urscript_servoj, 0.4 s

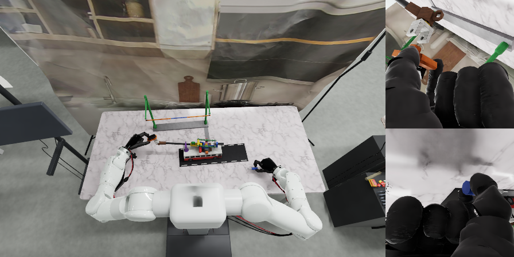R joints -123 -32 95 -81 -39 -39 -12, 312 -393 50, -9 71 -69, -99 -1 12, 13, tips 8 -150 194, -4 -159 183, -12 -132 120, 20 -127 119, 24 -145 107. L joints 88 -33 -70 -75 -5 -38 0, 475 306 183, 10 -99 -11, 98 12 -13, 24, tips -11 141 208, -6 167 193, -15 134 118, 3 130 110, 11 131 104. Camera -185 2 1382, 52 1 -85, -2 -100 -2
servoj([-2.1517, -0.5639, 1.6546, -1.4095, -0.6867, -0.6745, -0.2171]) # right
rq_move(221) # right
set_thumb([0.008, -0.150, 0.194]) # right
set_index([-0.004, -0.159, 0.183]) # right
set_middle([-0.012, -0.132, 0.120]) # right
set_ring([0.020, -0.127, 0.119]) # right
set_little([0.024, -0.145, 0.107]) # right
servoj([1.5367, -0.5718, -1.2144, -1.3094, -0.0815, -0.6606, 0.0009]) # left
rq_move(192) # left
set_thumb([-0.011, 0.141, 0.208]) # left
set_index([-0.006, 0.167, 0.193]) # left
set_middle([-0.015, 0.134, 0.118]) # left
set_ring([0.003, 0.130, 0.110]) # left
set_little([0.011, 0.131, 0.104]) # left

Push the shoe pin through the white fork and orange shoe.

servoj([-2.1626, -0.5972, 1.6250, -1.4826, -0.5820, -0.7076, -0.1808]) # right
rq_move(255) # right
rq_move(255) # left
set_thumb([-0.012, 0.141, 0.208]) # left
set_ring([0.003, 0.130, 0.109]) # left
